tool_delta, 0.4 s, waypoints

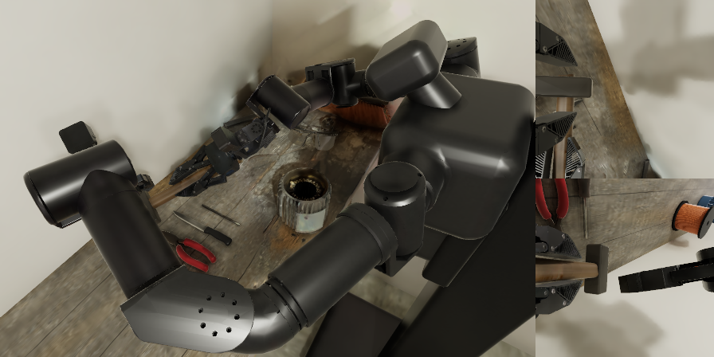R -229 640 584, -84 46 -28, -50 -45 74, 29. L -318 604 535, -13 77 62, 87 -21 45, 59. Camera 816, -1 72 69, 100 1 0

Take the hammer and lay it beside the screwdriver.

R500500500500500500471 L500496522500500500501
